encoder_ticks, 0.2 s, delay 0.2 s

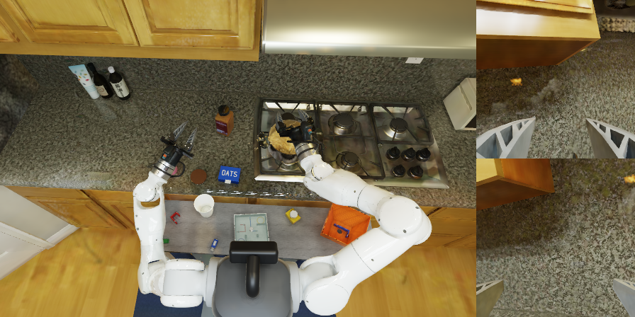R joints 53 -46 -68 -114 126 -41 -17, 628 -152 319, 95 30 8, 31 -94 -16, 84. L joints 83 -58 -106 -104 -33 5 -36, 576 239 292, 80 -50 33, -46 -87 -19, 41. Camera -99 27 1172, 51 2 -86, 2 -100 -1
2648,1526,1270,745,3480,1577,1857,84,2990,1383,846,866,1672,2106,1639,41

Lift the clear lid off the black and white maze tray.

2764,1600,1180,717,3438,1737,1946,83,3071,1459,803,764,1675,2208,1601,40
